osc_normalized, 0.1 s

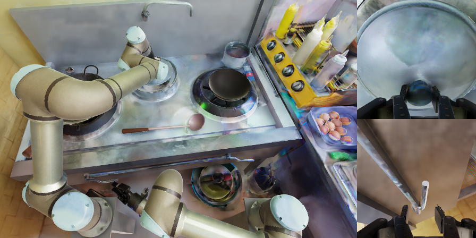R 153 344 -117, 51 86 -1, -35 20 -91, 44. L 793 166 149, 43 -10 -90, 24 97 0, 40. Camera -86 13 944, 53 0 -85, 0 -100 1

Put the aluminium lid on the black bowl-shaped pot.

[0.000, 0.000, 0.000, 0.000, 0.000, 0.000, -0.01, 0.005, -0.330, 0.033, -0.001, -0.005, -0.091, 0.99]
